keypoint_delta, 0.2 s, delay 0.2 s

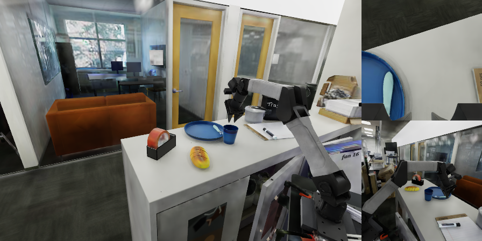R 305 364 937, -8 84 54, 99 0 15, 31. Camera 434, 1 37 93, 100 -2 0

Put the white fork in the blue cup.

R449509501492490512501491514
